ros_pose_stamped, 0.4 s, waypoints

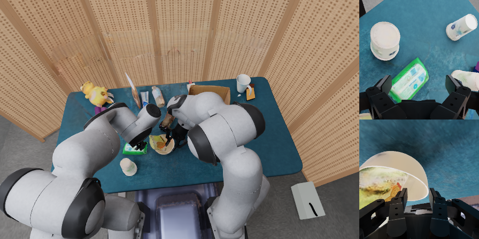R 339 9 75, -44 53 -72, -66 -74 -14, 36. L 339 213 166, 1 48 -88, 70 62 35, 85. Camera -99 -30 1120, 50 -2 -86, -6 -100 -2
right_pose: {position: {x: 0.3393, y: 0.0090, z: 0.0750}, orientation: {x: -0.875, y: 0.309, z: 0.321, w: 0.191}}
right_gripper: {position: 0.0358}
left_pose: {position: {x: 0.3390, y: 0.2134, z: 0.1659}, orientation: {x: -0.367, y: -0.896, z: -0.232, w: 0.092}}
left_gripper: {position: 0.0846}

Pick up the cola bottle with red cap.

right_pose: {position: {x: 0.4592, y: 0.0062, z: 0.1316}, orientation: {x: -0.925, y: 0.285, z: 0.227, w: 0.104}}
right_gripper: {position: 0.0782}
left_pose: {position: {x: 0.3582, y: 0.2365, z: 0.1835}, orientation: {x: -0.003, y: -0.986, z: -0.120, w: 0.118}}
left_gripper: {position: 0.0845}
